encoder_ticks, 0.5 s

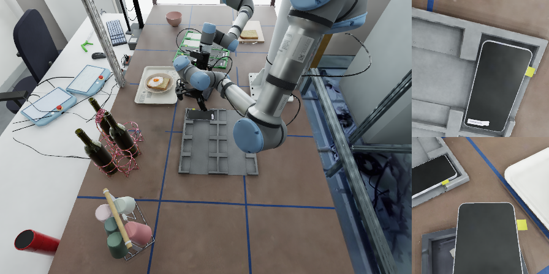R joints 28 -49 81 -53 102 18, 461 22 78, 20 40 -89, 87 -50 -3, 76. L joints -44 -116 -98 -85 -136 -63, 417 275 102, -31 -8 -95, 22 -97 1, 88. Camera 369 1127 995, 3 -58 -82, -100 -4 -1
2361,1487,2973,1445,3214,2255,76,1546,730,938,1086,504,1329,88

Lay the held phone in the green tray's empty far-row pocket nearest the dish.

2388,1248,3151,1448,3103,2498,35,1562,706,937,1156,537,1493,88
